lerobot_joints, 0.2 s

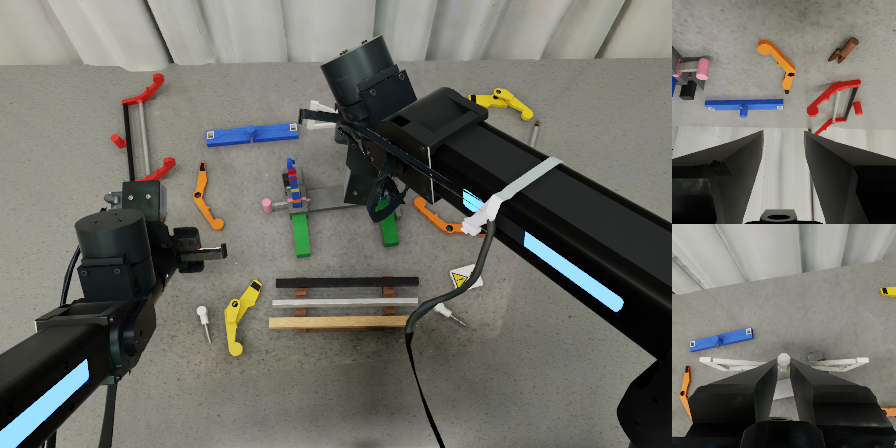R joints 29 120 96 -27 19 -146, 507 -37 244, 66 1 -75, -15 -98 -15, 10. L joints -2 99 38 14 1 -1, 398 238 151, 69 -2 -73, 3 100 0, 30. Camera 148 36 761, 37 -4 -93, -9 -100 0
{"right_j1.pos": 29.1, "right_j2.pos": 120.2, "right_j3.pos": 95.6, "right_j4.pos": -27.5, "right_j5.pos": 18.8, "right_j6.pos": -146.0, "right_grip.pos": 12, "left_j1.pos": -1.6, "left_j2.pos": 98.8, "left_j3.pos": 38.1, "left_j4.pos": 14.2, "left_j5.pos": 0.6, "left_j6.pos": -0.8, "left_grip.pos": 35}

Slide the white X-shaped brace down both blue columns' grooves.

{"right_j1.pos": 30.5, "right_j2.pos": 120.5, "right_j3.pos": 96.7, "right_j4.pos": -29.1, "right_j5.pos": 19.5, "right_j6.pos": -150.4, "right_grip.pos": 0, "left_j1.pos": -1.6, "left_j2.pos": 98.8, "left_j3.pos": 38.1, "left_j4.pos": 14.2, "left_j5.pos": 0.6, "left_j6.pos": -0.8, "left_grip.pos": 34}
